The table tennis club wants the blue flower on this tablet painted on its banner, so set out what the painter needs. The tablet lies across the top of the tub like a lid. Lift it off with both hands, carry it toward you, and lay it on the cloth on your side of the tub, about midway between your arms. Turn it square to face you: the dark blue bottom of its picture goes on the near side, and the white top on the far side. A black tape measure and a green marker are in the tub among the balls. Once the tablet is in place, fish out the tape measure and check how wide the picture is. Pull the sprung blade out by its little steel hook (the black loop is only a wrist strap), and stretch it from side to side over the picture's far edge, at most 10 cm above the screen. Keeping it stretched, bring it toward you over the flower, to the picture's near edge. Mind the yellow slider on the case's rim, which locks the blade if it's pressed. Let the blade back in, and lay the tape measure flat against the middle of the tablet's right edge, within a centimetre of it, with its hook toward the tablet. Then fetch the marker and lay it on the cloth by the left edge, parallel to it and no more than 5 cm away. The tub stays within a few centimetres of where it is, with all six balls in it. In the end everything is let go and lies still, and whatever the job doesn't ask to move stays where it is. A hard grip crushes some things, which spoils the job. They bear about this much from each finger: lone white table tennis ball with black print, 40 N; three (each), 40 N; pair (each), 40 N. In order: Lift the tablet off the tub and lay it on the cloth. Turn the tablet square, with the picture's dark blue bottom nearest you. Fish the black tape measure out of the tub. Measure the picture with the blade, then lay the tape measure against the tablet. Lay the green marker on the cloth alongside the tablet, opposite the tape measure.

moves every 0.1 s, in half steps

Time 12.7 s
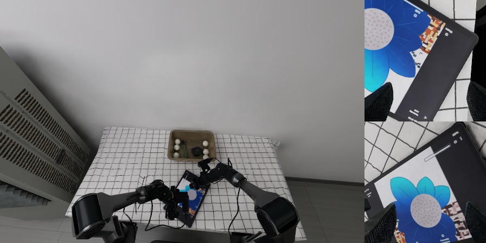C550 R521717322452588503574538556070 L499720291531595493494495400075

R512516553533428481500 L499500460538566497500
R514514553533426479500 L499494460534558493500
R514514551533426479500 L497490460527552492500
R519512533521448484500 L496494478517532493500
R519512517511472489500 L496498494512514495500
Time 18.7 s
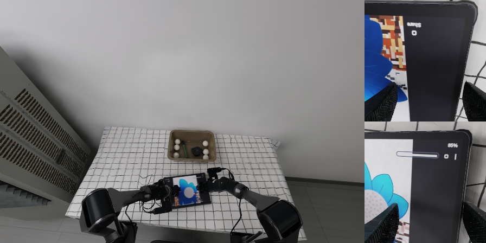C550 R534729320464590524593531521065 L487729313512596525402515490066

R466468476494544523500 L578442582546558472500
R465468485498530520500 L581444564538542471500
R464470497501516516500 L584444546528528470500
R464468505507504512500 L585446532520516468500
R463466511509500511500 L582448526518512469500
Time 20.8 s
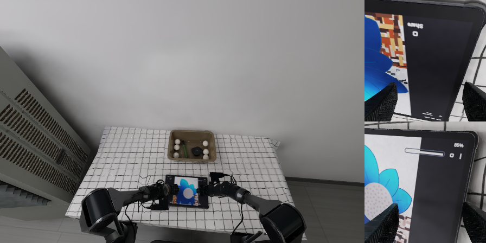C550 R533730316462589523592536512065 L486731317514594532401515501066

R464498497499494508500 L589480505510510469500
R471504492496496506500 L585478506508512469500
R477506492496496504500 L572482503504510474500
R483508491496498502500 L560486501504510478500
R487510491 L550492500503506482500
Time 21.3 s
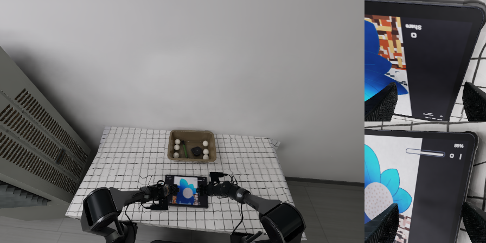C550 R533730316461589524592537513065 L485731317514593533401514502066

R491512493496500498500 L538496499501502486500
R498514494 L524502496499502492500
R502514494494502498500 L512508493498502496500
R508510493 L500508494
R518506495 L489508493498502498500
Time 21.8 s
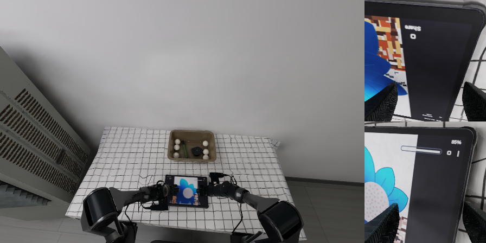C550 R534732316462590522592536512065 L485732316515593533401516501066

R522486494 L481488493
R526468496 L476468496
R516430499 L482434497
R508404499 L486414495
R502424504 L492434495
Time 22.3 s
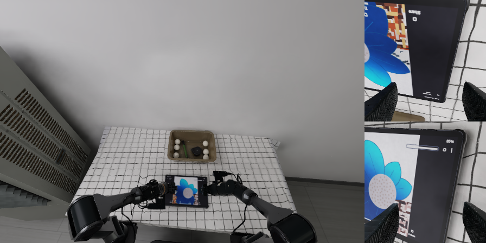C550 R537722314461590520592537512065 L484721317517592534402518502066

R502456506 L494466494
R500482506 L494492494
R499488508 L498498498
R497488510
R497488510
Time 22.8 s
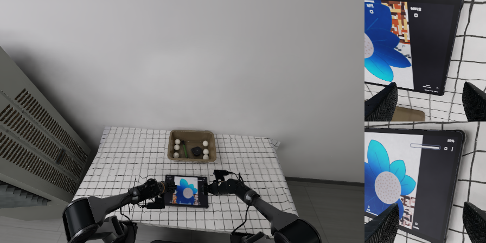C550 R537720314461590519592537511065 L483719316517593533401517502066

R499490510
R498492506
R500496504
hold
hold
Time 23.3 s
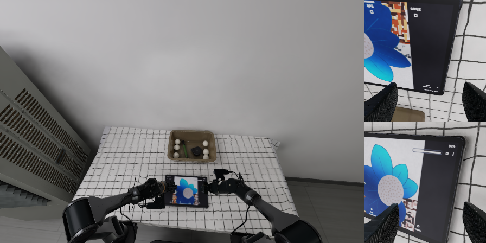C550 R537719315461590521592537511065 L483718316516593533401516502066

hold
R498488522510482493515 L503502514508498495460
R495476542517464489515 L506504528513498491460
R492462577529438482508 L514506547521498482473
R493456597536422475500 L521508563528500476493
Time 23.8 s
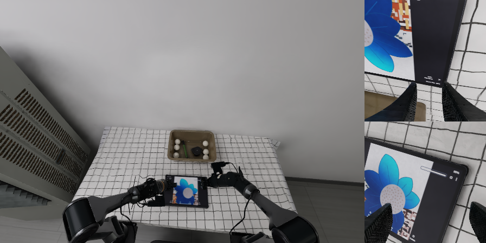C550 R536713324461589523589530534079 L484718321520589540402521502025

R493454615540412471500 L525506568526502468500
R495454623542408469500 L529502566521504462500
R496460627542406467500 L534498556513510457500
R498468627540406467500 L536496545506510451500
R495482625537406465500 L534494531494514448500
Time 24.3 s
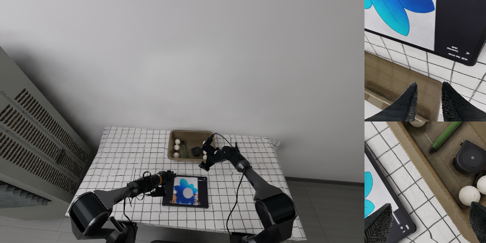C550 R534703352463589527551496586079 L488717336543575551412546507024

R495494625537406465500 L533492518482516445500
R495514617533406465500 L530492500470518446500
R496528611531404466500 L526486496462518445500
R497552594527404466500 L520476494454516447500
R496570585525402466500 L513470491448516450500
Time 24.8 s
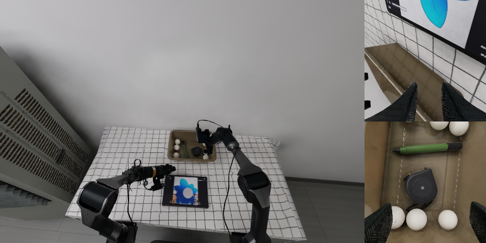C550 R533706377465590525484468593079 L491714340571562533434575501024

R498556548514434477500 L511480487461514465500
R497536518505464488500 L509490483476510480500
R498514500500488496500 L509498483487506491500
R498504498 L507500485492504495500
R498506498 L507502487494504496500
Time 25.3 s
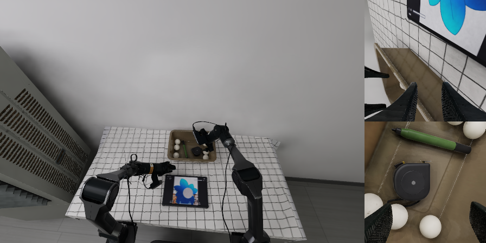C550 R533711381467592522462466586079 L492712339578557524442581494024

R498506498 L507502487494504496500
R498506498 L505502490496502498500
R498506498 L504500494
R498504498
hold
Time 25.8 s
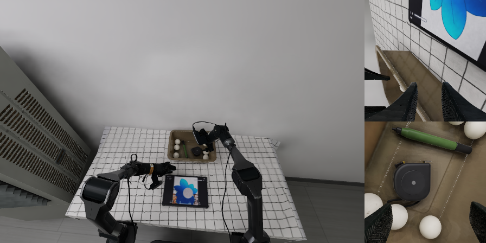C550 R533712381467592522461466586079 L492712338579557522443582493024

hold
hold
R494518496494500502500
R490532495490500505500
R483552491484502507500
R477562490483502511500
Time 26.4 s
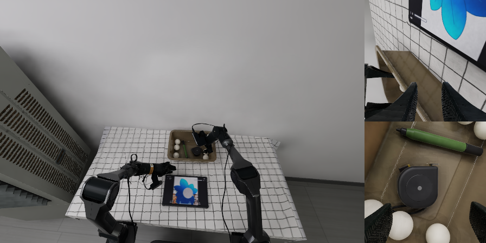C550 R532718380466592517462470587079 L492712338579557522443582493024

R473560494485502509500
R472556496488502505500
R476542500494500502500
R478530502
R478522504
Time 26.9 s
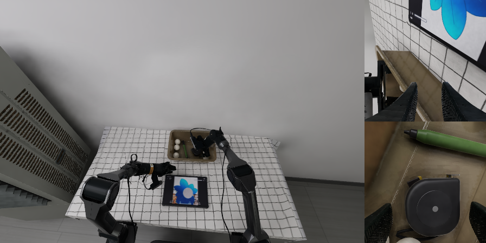C550 R529729379465593509462477590079 L492712338579557522443582493024

R478520506
R483514507
R486506505
R490500505
R490498503
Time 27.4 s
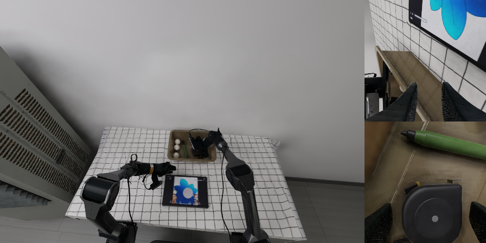C550 R528732379465593509462477589079 L492712338579557522443582493024

R492498503
R492498503
R492498503
R494500500
hold
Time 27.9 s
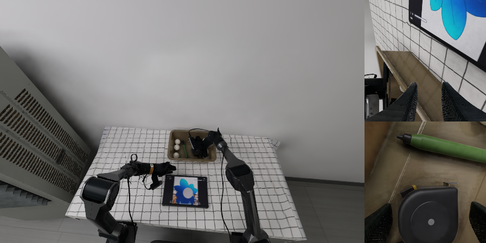C550 R526731380463592510463475589079 L492712338579557522443582493024

hold
hold
R502502500500502500493
R502502500500502500493
R502500500500500500486
R500496500500500500486
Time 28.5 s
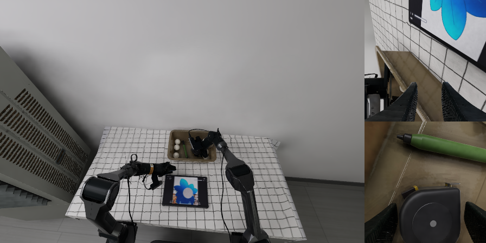C550 R527732379464593511463475590065 L492712338579557522443582493024

R500496500500500500486
R500496500500500500486
R500496500500500500486
R500498500500500500493
R500498500500500500493
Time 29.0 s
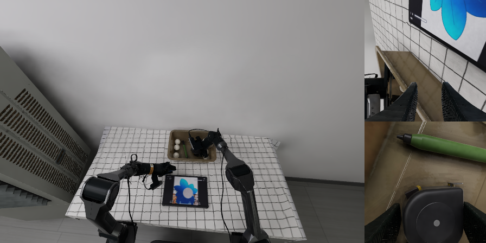C550 R526732379464593511463475590061 L492712338579557522443582493024

R500498500500500500493
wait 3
R500482502
R500468502
R500444502
R502426502
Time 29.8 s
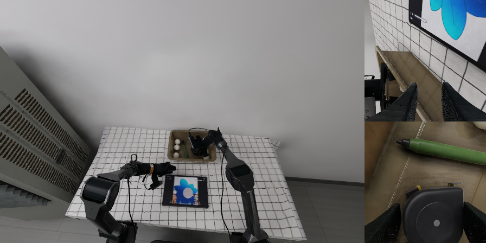C550 R526728379463592509464476590061 L492712338579557522443582493024

R517398487510512501490 L526494496502502500500
R532376473518526505490 L550486492504502502500
R540378445520530504490 L562484495
R541390431520528502490 L562480503506496502500
R543420408516522499490 L563482511504494500500
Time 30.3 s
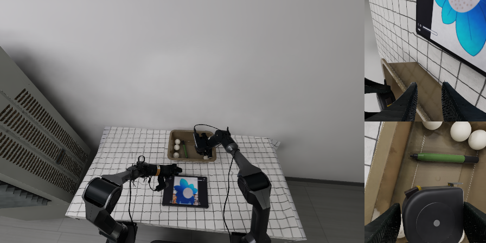C550 R531706368463590522478469593061 L502711335579558520441581497024

R542442395512518497490 L565486513504494500500
R540478387510518497490 L569490515502494498500
R535502383508518497490 L573498514498494498500
R530540391506518500490 L579506514496494498500
R529566402504520500490 L583510514494494498500
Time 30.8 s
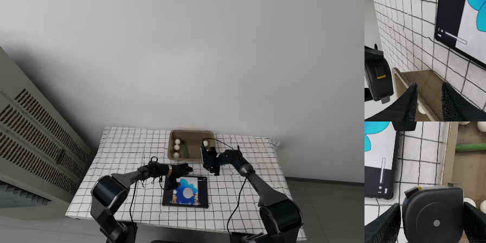C550 R539705342468590528490467594061 L517710336579558521442581497024

R528592424502524500490 L585516510494494498500
R528604440502530500490 L585518508494494498500
R518570471504522502490 L557514510496494498500
R508530493506512502490 L529508510496494498500
R501500510508504501490 L509504511
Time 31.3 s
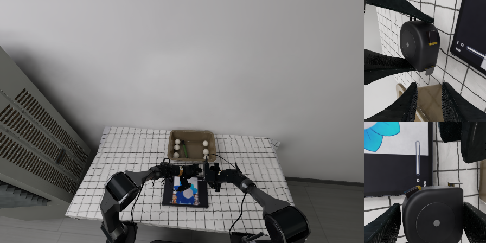C550 R543720331472591530503469595061 L529713335579558521442581494024

R499494510508502501490 L503502512
R499496508 L503500512
R498496506 L503500512
R500498504 L503502508
L500502506
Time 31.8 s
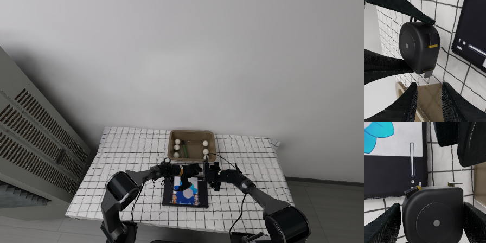C550 R543719332472590533504467594061 L529713337579558522442581493024

hold
hold
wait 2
L504502506
L509506511
L516510521
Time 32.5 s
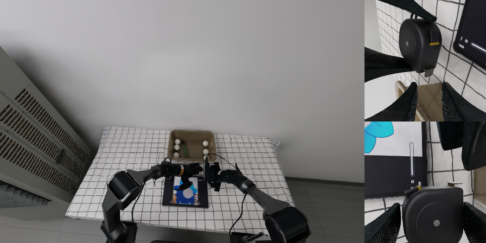C550 R543719332472590533504466594061 L531713338579557522443582493024

L518514525
L520516525
L520518521
L519518515
L519516509
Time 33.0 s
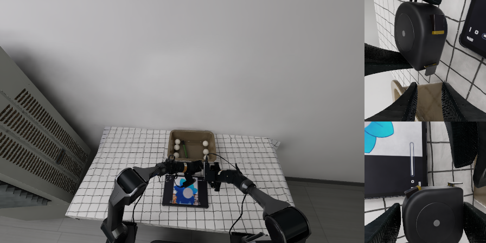C550 R543719332472590533504466594061 L535717343579557522443582492024

L520514502
L520512496
L515508491
L511504487
L507500489
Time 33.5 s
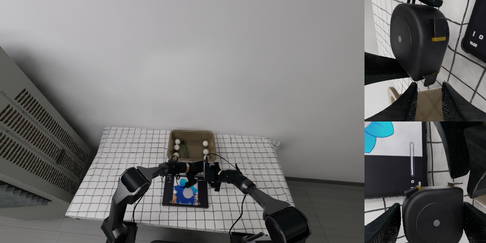C550 R543719332472590533504466594061 L538719343579558522443582492024

L503500492
L500502494
L500502494
L500502494
L500502494
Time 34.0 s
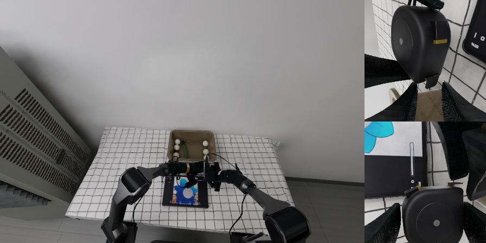C550 R543719332472590533504466594061 L538719342579557522443582492024

L500502494
hold
hold
hold
L500498500500500500492
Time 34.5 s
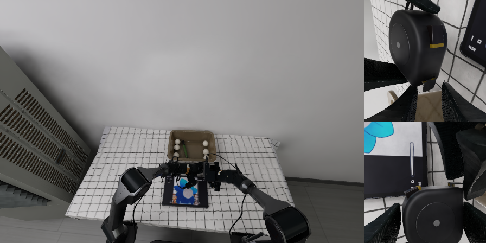C550 R543719332472590533504466594061 L538719342579558522442581493022

L500498502500500500492
L500498502500500500487
L500498502500500500489
L500498502500500500492
L500498502500500500492
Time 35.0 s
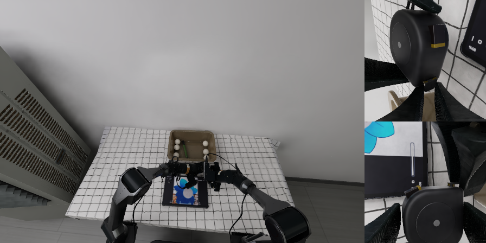C550 R543719332472590533504466594061 L538719342579558522442581492011

L500498502500500500495
hold
hold
hold
hold
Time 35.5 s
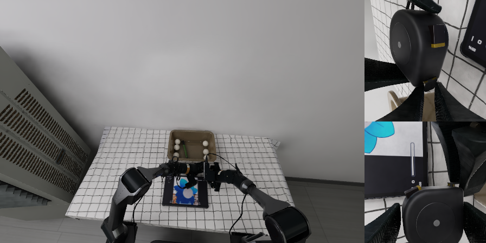C550 R543719332472590533504466594061 L538719342579558521442581492011

hold
L490500501
L482500501
R500500500 L454500499
R502500498 L428502501
R504500498 L404502501
R506500498 L392502500
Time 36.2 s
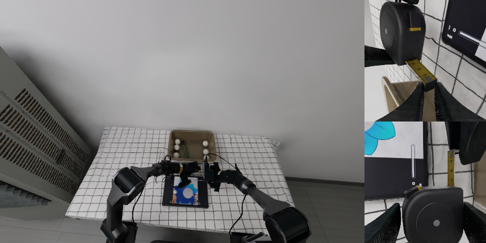C550 R542719332472590533503466594061 L527718342579558522442581492011

R508502495 L386504501
R508504495 L384506499
R510504495 L384506499
R512506495 L384506499
R512506495 L385506497
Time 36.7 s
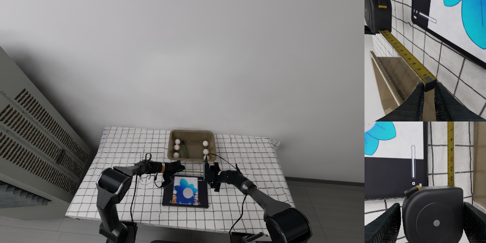C550 R542719332471590534503466594061 L504718343579557522443582492011

R512506493 L385506497
R512506495 L403504495
R512506495 L421504496
R512506497 L453502494
R510506497 L475502494
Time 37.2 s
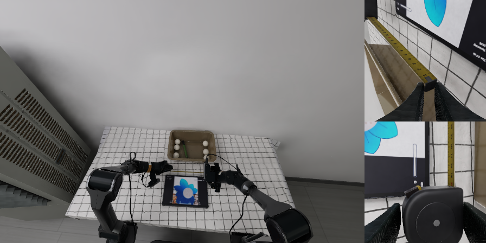C550 R543719331471590534503466594061 L488719343579557521443582492011

R510504497 L489502493
R510504497 L496502494
R508504497 L496500494
R506504498 L496500494
R504504498 L498500494
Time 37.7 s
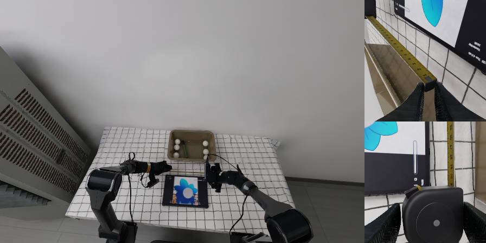C550 R544719331472590534503466594061 L487719343579557521443582492011

L500498496
hold
L502498498
hold
hold
L504498500
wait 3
R499500484498500500490 L501498484
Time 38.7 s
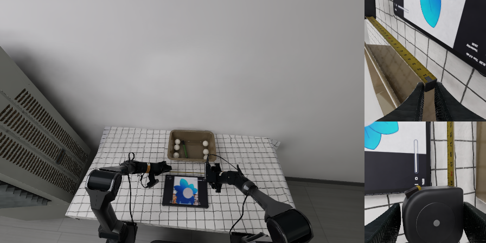C550 R544719331472590533503466594061 L486719342579557521443582492011

R498500468 L500498468
R498500446 L498500444
R495502430496500500490 L499500432498502500490
R496502422 L498500424
R496502420 L498500422
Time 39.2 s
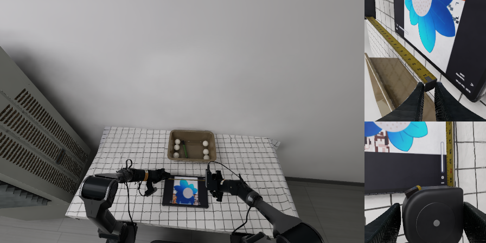C550 R543719318471590532504468595061 L485719330579558520443582491011

R498502420498498498490 L500500422498500500490
R498504422 L500502424
R498504420496500498490 L498502424
R500504418 L498502422498500500490
R502504416494500496490 L498504422
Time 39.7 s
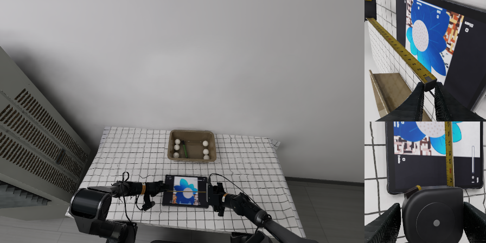C550 R543718303470590532504467594061 L485718313580557520444582490011

R504506415494500496490 L498504422
R504508425494500496490 L497504432
R507508437494500494490 L496504444498500502490
R509508459494500494490 L497504466
R512508477495500492490 L499506484
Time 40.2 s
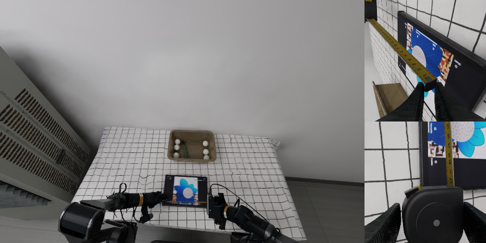C550 R542717292469590531504468595061 L484718302580557520444582490011

R511510487495500492490 L500506494
R511510489495500492490 L500506496
R511510489496500494490 L500506496
R509510489495498492490 L500506496
R507508491498498494490 L498506498
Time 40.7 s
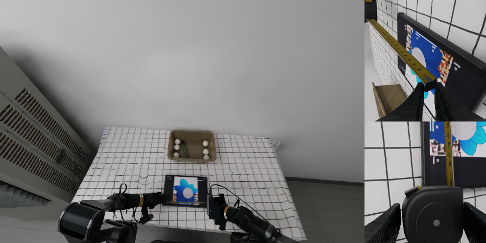C550 R542718291470590531504469595061 L485718301580557519444582490011

R506506494 L498504498
R506504496
R504504496
hold
hold
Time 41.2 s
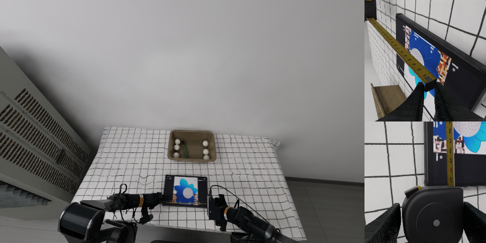C550 R543718290472591530503469595061 L484719301579558519443582490011

hold
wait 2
R501496516 L515496517
R502492532498500500490 L533490534
R504486554 L557484558498500500490
R499480570496500502490 L574480573496498500490
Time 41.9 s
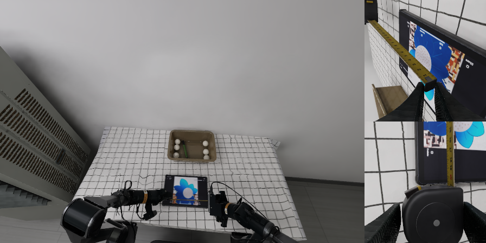C550 R545717295473591530504470595061 L490717306579558518442581490011

R498478574 L586478578494498498490
R498478574 L592478575494496498490
R499482564498500504490 L599480565496496498490
R500484558 L605482558
R499488542 L605486542
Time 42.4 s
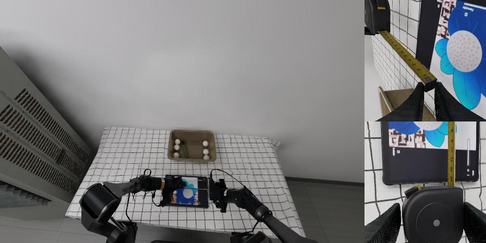C550 R546715308473592528503472596061 L509715318579560516441580489011

R498490532498498502490 L605488532
R498494520 L596492519
R497496514 L589492513
R495496510 L583494510
R495496510 L581494508
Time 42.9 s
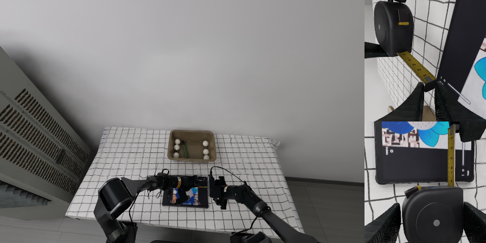C550 R546715310472592526503473596061 L528715320579560516441580488011

R495494510 L567494509
R495494510 L555494508
R497494508 L545494507
R499496508 L544494505
R498496506 L531496506
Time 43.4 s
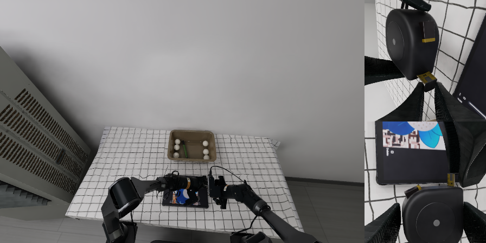C550 R545714310472593525502474597061 L539715319579560517442580487011

R498498506 L517496507
R500498504 L509496507
R500498504 L506496506
R500498504 L506496506
L504496506
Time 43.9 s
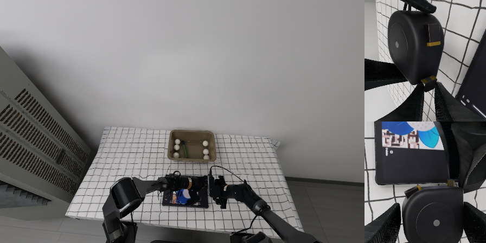C550 R546714310472593525502474597061 L540715319578560517442580487011

L504496506
L502496506
L500498504
hold
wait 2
L500498502498500500524
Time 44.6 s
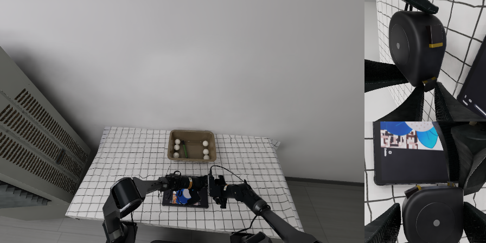C550 R545714310472592526502474596061 L540715320578559518442580487014

L498498502498500500524
L492494499498500500517
L483492493
L467476490
L449466486
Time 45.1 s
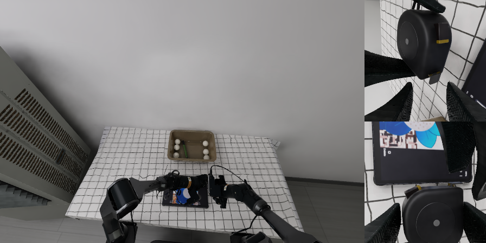C550 R546714311472592526503474597061 L538711320579559518443581486033

R504502498500502500490 L447464514494486500500
R510506499498504498490 L451466542488468499500
R520510498496506498490 L461472589477438494500
R526512500496508498490 L465476623469418490500
R526512500496506498490 L468476639463404483500
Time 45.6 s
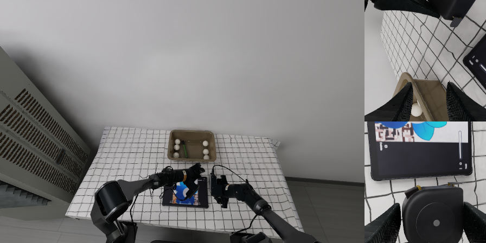C550 R549715311473593526507475597061 L530703334572558537456580459033

R520510498496504498490 L467478641458400479500
R514506499 L464492627456400475500
R510504499 L463498615454402473500
R508502501 L464504601454402469500
R504500502 L463506589453404467500
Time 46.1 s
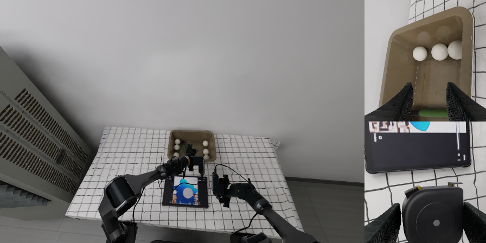C550 R551716312474593526509476597061 L525700359547562563513565425033

R500498504498496500490 L464514575453404463500
R496494504 L465520565451406464500
R495490508502494502490 L466528553451406464500
R493488511502494502490 L467532543451406464500
R493488511502492502490 L466538533451406464500
